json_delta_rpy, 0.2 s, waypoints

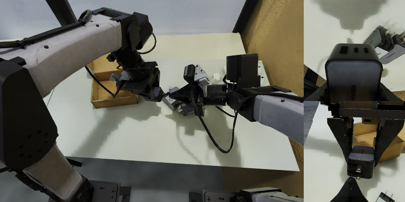R 279 -27 150, 12 94 -32, 99 -15 -5, 0. L 302 34 123, -13 -39 -91, 95 -30 -1, 40. Camera 38 -1 567, 47 8 -88, 7 -100 -5

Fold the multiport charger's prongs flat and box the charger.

{"right": {"position": {"x": -7.6, "y": 3.1, "z": -3.6}, "rotation": {"roll": 0.9, "pitch": 1.4, "yaw": 1.4}}, "left": {"position": {"x": 0.1, "y": 0.0, "z": 0.0}, "rotation": {"roll": 0.0, "pitch": 0.0, "yaw": -0.1}, "grip": 0.29}}
